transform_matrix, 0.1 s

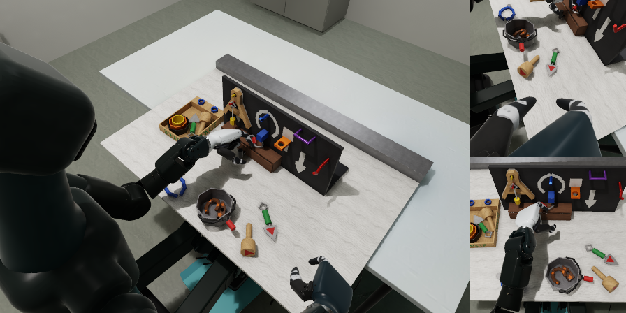R 340 -349 215, 34 63 -69, 92 -36 13, 26, tips -6 68 200, 0 112 197, -12 80 139, -35 88 135, -57 99 133. L 583 25 91, 28 -69 -67, 94 35 4, 66, tips -18 63 175, -8 179 172, 5 111 123, 28 117 119, 51 127 115. Camera 28 -422 942, 47 43 -77, 67 -74 0
right matrix: 0.170 0.924 0.342 0.340 0.683 -0.361 0.635 -0.349 0.710 0.126 -0.693 0.215; gripper: 0.026; thumb: -0.006 0.068 0.200; index: 0.000 0.112 0.197; middle: -0.012 0.080 0.139; ring: -0.035 0.088 0.135; little: -0.057 0.099 0.133
left matrix: -0.205 0.937 0.284 0.583 0.639 0.348 -0.686 0.025 -0.741 0.041 -0.670 0.091; gripper: 0.066; thumb: -0.018 0.063 0.175; index: -0.008 0.179 0.172; middle: 0.005 0.111 0.123; ring: 0.028 0.117 0.119; little: 0.051 0.127 0.115

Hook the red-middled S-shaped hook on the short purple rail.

right matrix: 0.171 0.924 0.343 0.340 0.683 -0.362 0.634 -0.349 0.710 0.126 -0.693 0.215; thumb: -0.006 0.067 0.200; index: 0.000 0.113 0.197
left matrix: -0.202 0.938 0.281 0.591 0.638 0.344 -0.690 0.024 -0.744 0.040 -0.667 0.089; gripper: 0.065; thumb: -0.018 0.064 0.175; index: -0.008 0.178 0.172
